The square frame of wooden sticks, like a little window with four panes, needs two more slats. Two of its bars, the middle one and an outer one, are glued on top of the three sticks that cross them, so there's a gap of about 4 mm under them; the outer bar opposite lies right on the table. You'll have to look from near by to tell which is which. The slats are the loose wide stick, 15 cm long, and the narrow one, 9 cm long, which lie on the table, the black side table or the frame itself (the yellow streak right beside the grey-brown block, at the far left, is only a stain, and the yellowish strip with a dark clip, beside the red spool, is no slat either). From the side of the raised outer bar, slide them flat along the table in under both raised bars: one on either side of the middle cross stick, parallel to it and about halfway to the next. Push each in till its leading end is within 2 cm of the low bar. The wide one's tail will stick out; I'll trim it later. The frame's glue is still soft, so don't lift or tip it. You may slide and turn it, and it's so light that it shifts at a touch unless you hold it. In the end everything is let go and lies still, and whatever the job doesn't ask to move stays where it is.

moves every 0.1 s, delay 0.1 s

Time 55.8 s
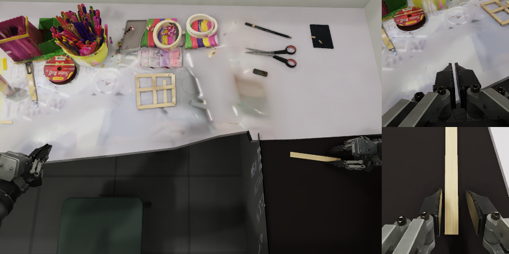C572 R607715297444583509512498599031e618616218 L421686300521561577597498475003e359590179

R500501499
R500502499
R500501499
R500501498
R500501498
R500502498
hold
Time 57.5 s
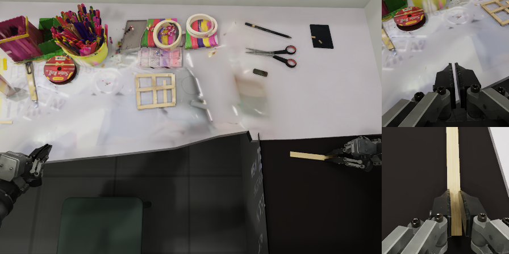C572 R607716297445583509512498599014e618616218 L421686300521561577597498475003e359590179

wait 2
R501499500500500500504
R501497501
R500494501
R500492502500500500490
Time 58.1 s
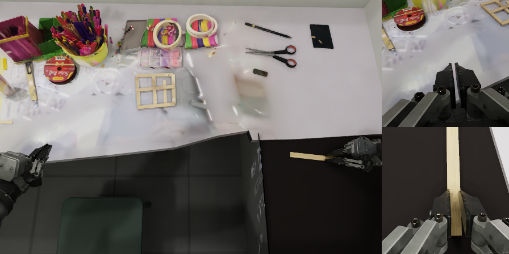C572 R607715296445583508512498599014e618616218 L421686300521561577597498475003e359590179

R500494503
R500496503501500500504
R500498502
R500498502
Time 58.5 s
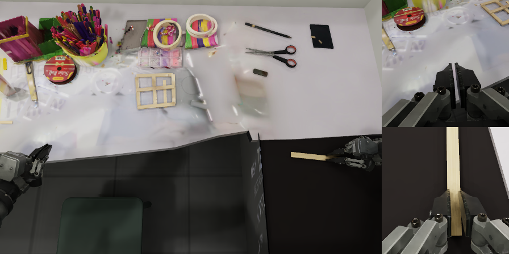C572 R607714296445583507511498599014e619615218 L421686300521561577597498475003e359590179

R500498502
R500498502500501501490
R499498502
R499498502500500500504
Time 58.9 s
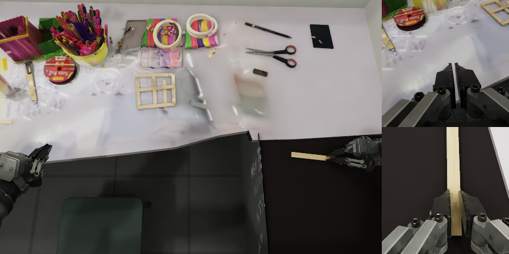C572 R607714296445583507511499599014e619615218 L421686300521561577597498475003e359590179

R499498502
R499498502
R499498502
R499498502501500501490
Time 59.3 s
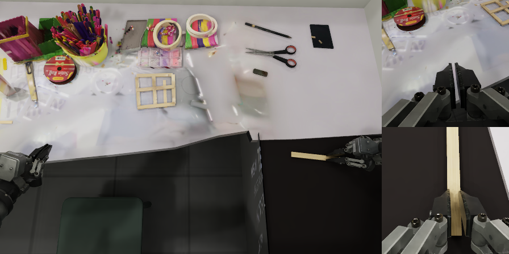C572 R607714297445583507511499599014e618615218 L421686300521561577597498475003e359590179

R500499502501500501504
hold
hold
R499498501500500500490
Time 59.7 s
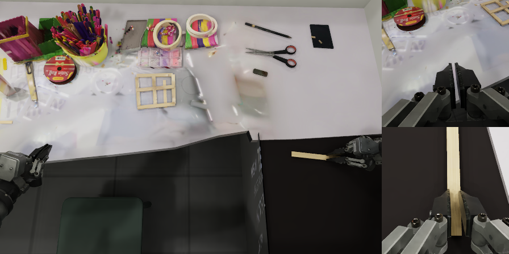C572 R608714297445583507511498599014e618615218 L421686300521561577597498475003e359590179

R498498501
R499499501500500500504
hold
hold
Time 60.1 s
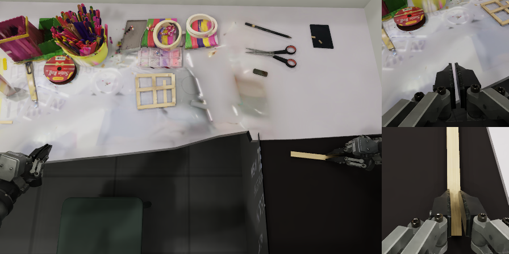C572 R607714297445583507511499599014e618615218 L421686300521561577597498475003e359590179

R500499501500500500490
hold
R500499500501500500504
hold
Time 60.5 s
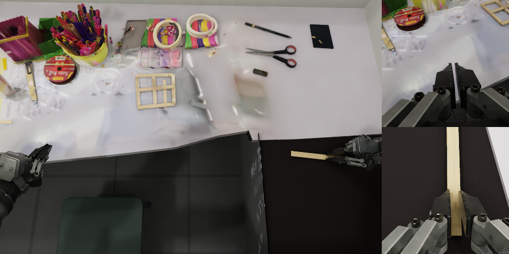C572 R607713297445583508511498599014e618615218 L421686300521561577597498475003e359590179

R500500500500500500490
hold
R500501500500501500504
hold
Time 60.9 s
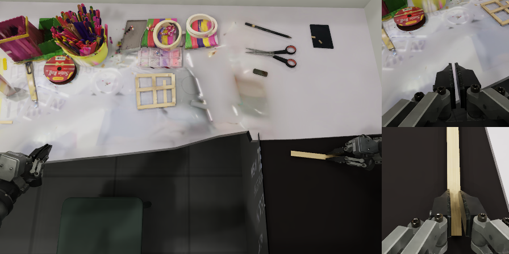C572 R607713297445583508511498599014e619615218 L421686300521561577597498475003e359590179

hold
R500500500500500500490
hold
R500490500500500500504
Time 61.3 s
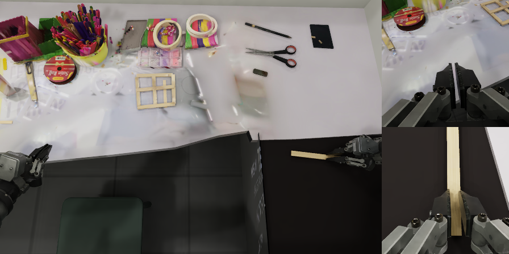C572 R607714297445583508512498599014e619614217 L421686300521561577597498475003e359590179

R500480500
R489472514500503500490
R476470527500507500490
R465476526502508500504
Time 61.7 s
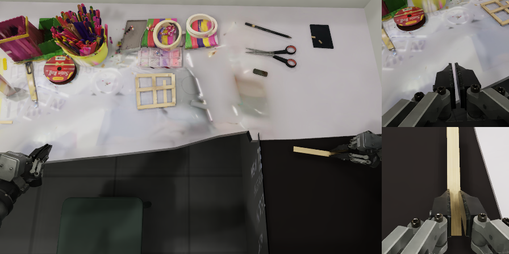C572 R603705302446583510518500598014e622611215 L421686300521561577597498475003e359590179

R465484517501508500500
R466489509500507500490
R463491508501508500490
R463493507500509500504
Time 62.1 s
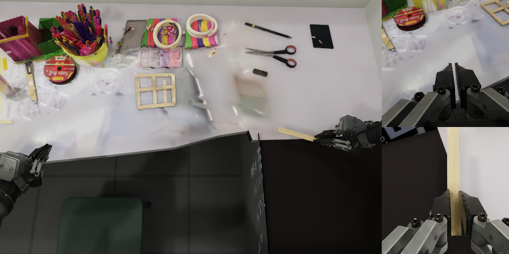C572 R591700308449584519532498595014e625608211 L421686300521561577597498475003e359590179

R462494505500508501500
R461494505500509501490
R462495504500510500490
R462495503500508500504
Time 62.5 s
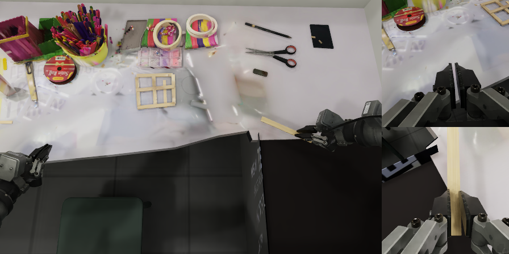C572 R577698311453584527547498588014e627608208 L421686300521561577597498475003e359590179

R461496502500508500500
R462497503500510500490
R461497501500509500490
R460498500500509500504
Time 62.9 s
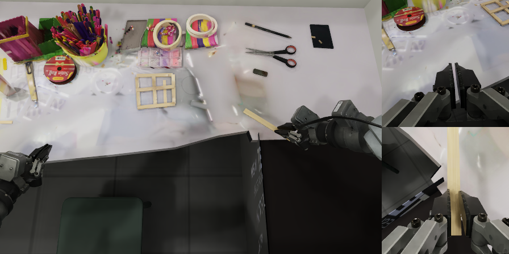C572 R563697313458585533559498580014e626610207 L421686300521561577597498475003e359590179

R460498501500509501500
R460498500500508501490
R462499500499509500490e496484518
R462500499499509499504e495475525
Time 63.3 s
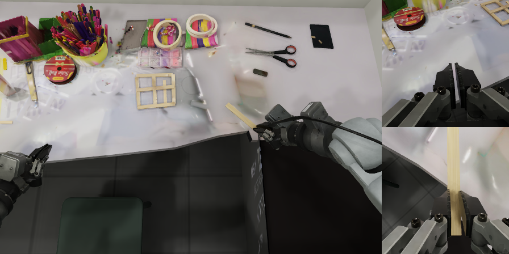C572 R548696314463584539572499570014e624612210 L421686300521561577597498475003e359590179

R465500499500508499500
R464500499500508499490
R463502499499509499490e486499522
R463501499500508500504
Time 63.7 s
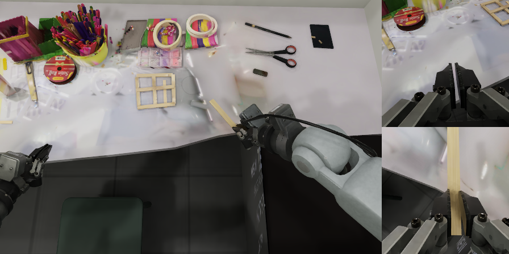C572 R534697315471585543581498559014e620608219 L421686300521561577597498475003e359590179

R464501499500509500500
R463503497499510500500
R460502497499509501490e477504525
R462502498500509501490e476499526
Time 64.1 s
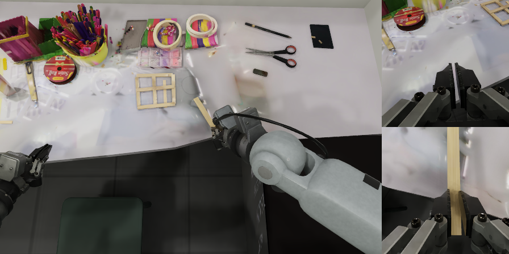C572 R519698314477585546589499546014e611613228 L421686300521561577597498475003e359590179

R466503499500509499504
R465504497499508499500
R465505496499509500500
R465505497500510500490e467508521
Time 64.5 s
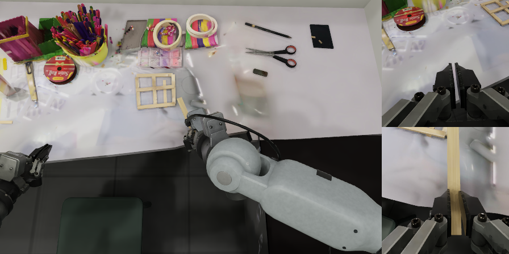C572 R505699314485586549594498533014e600615237 L421686300521561577597498475003e359590179

R465507496499509500490e467506520
R468508495499508500504
R469508495500508500500
R470510493499508500490
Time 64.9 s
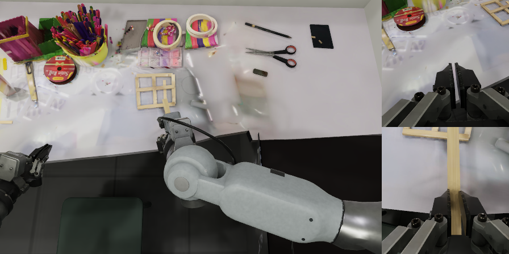C572 R492701312491586551598498521014e587619243 L421686300521561577597498475003e359590179

R480506496499505500490
R487507496499503500504
R490508495500503500500
R487509492500503500490
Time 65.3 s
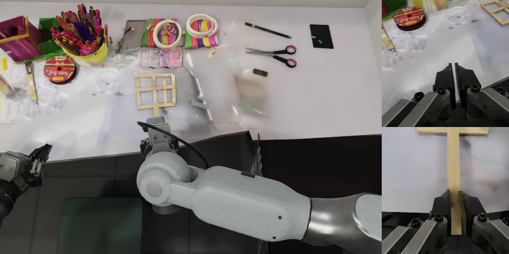C572 R484704310494586550599498515014e578623245 L421686300521561577597498475003e359590179

R491508494
R493507495499501500504
R495506497
R495505497500502500490
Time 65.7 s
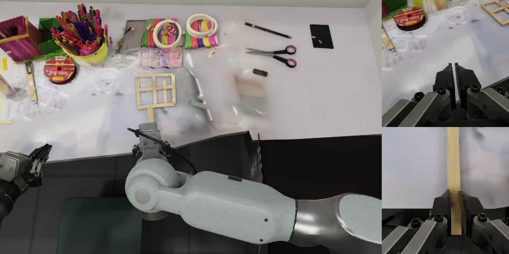C572 R480706308494586550599499513014e574626245 L421686300521561577597498475003e359590179

R495505496
R495505496500501500504
R496504497
R499503498499501499490e496497503
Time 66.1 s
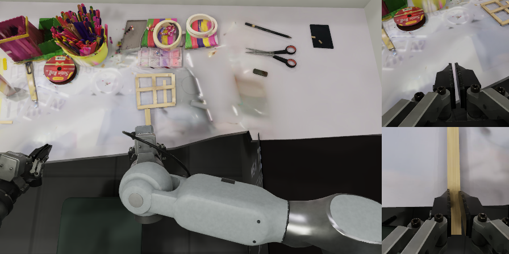C572 R478707307495586551599499511014e572627246 L421686300521561577597498475003e359590179

R500502499e497496503
R501500502500500500504
hold
R501500500500500500490
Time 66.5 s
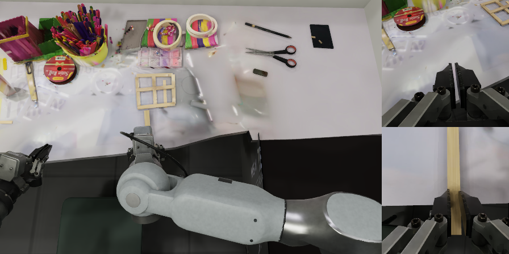C572 R478708307496587550599499511014e571626246 L421686300521561577597498475003e359590179

hold
R500500500500500500504
R499505499
R498509498500501500490
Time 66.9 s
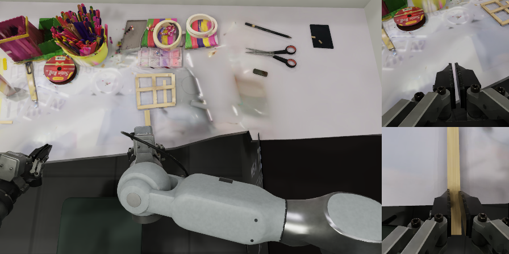C572 R478708307496586550599499511014e571627246 L421686300521561577597498475003e359590179

R499511498
R500511498500500499504
R501508499
R500507499500500500490
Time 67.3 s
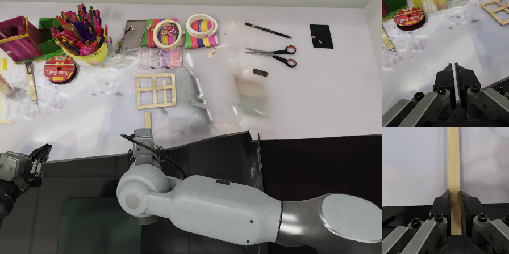C572 R478712306497586550599498510014e570628246 L421686300521561577597498475003e359590179

R500504500
R500504499500500500504
R499502504
R499502508499500500490
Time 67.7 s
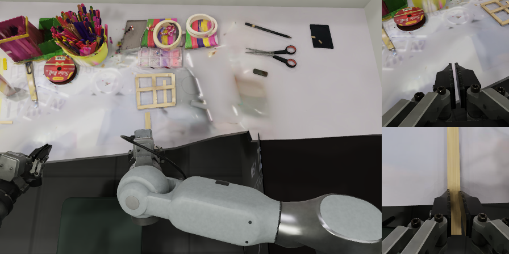C572 R478713307496586551599498510014e569628246 L421686300521561577597498475003e359590179

R500502511
R500500512499501500504
R500500508
R500500507500500500490
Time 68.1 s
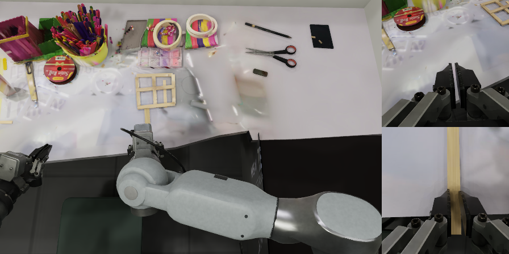C572 R477713310497587549599498510014e568627246 L421686300521561577597498475003e359590179

R500500508
R500499508500500500504
R500499505
R499501503500501500490
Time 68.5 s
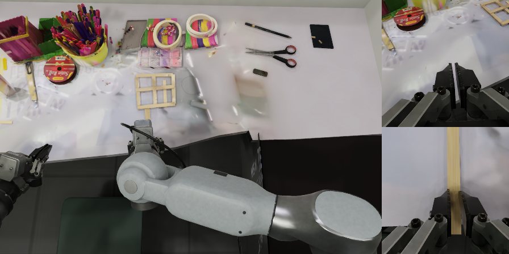C572 R477713313497587550599498510014e567627247 L421686300521561577597498475003e359590179

R499503501
R500504500500500501504
R500506500
R501505499499500500490
